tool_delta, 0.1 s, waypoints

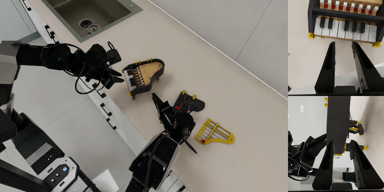R 36 670 402, -46 2 89, 9 100 3, 21. L -101 638 476, 66 70 29, 41 -1 -91, 27. Camera 750, -1 85 52, 100 1 0

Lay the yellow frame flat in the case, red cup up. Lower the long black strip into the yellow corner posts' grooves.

R540504468489522478499 L479447492523486479499
